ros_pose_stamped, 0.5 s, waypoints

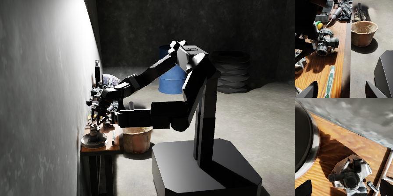R 679 66 70, 46 21 -86, 40 -91 -1, 71. L 546 196 149, 3 -94 -35, -100 -3 0, 51. Base. Camera 620 1688 796, -14 -93 -34, -99 15 0
right_pose: {position: {x: 0.6790, y: 0.0664, z: 0.0702}, orientation: {x: -0.945, y: -0.198, z: -0.254, w: 0.059}}
right_gripper: {position: 0.0707}
left_pose: {position: {x: 0.5460, y: 0.1957, z: 0.1491}, orientation: {x: 0.589, y: -0.571, z: 0.412, w: 0.397}}
left_gripper: {position: 0.0510}
base: {forward: 0.0000, left: 0.0000, turn_left: 0.000}

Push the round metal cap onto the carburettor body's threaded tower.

right_pose: {position: {x: 0.6670, y: 0.0141, z: 0.0979}, orientation: {x: -0.959, y: -0.162, z: -0.228, w: 0.046}}
right_gripper: {position: 0.0656}
left_pose: {position: {x: 0.5457, y: 0.1952, z: 0.1496}, orientation: {x: 0.585, y: -0.574, z: 0.414, w: 0.397}}
left_gripper: {position: 0.0514}
base: {forward: -0.0005, left: 0.0007, turn_left: 0.000}
